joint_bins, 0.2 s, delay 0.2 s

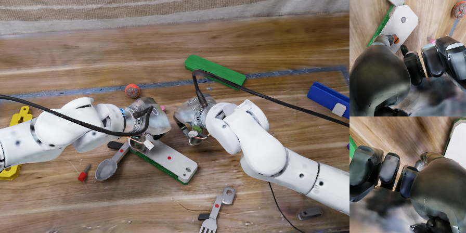R joints -15 -41 -52 -120 -56 -33 59, 529 -67 59, 0 0 -100, -99 -15 0, 0, tips -3 -155 237, -5 -159 236, 5 -144 145, 30 -140 147, 46 -147 132. L joints -28 50 106 -105 36 2 -19, 531 24 57, 19 17 -97, 68 -73 0, 21, tips -45 149 232, -43 179 230, -22 150 141, 1 149 140, 15 160 128. Camera 29 42 881, 57 -9 -82, -15 -99 0

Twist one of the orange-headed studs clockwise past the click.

128 128 128 128 128 128 128 0 128 128 128 128 128 128 128 128 128 128 128 128 128 128 128 129 127 129 128 129 131 127 0 130 132 126 129 124 127 128 128 128 128 128 128 128 128 128
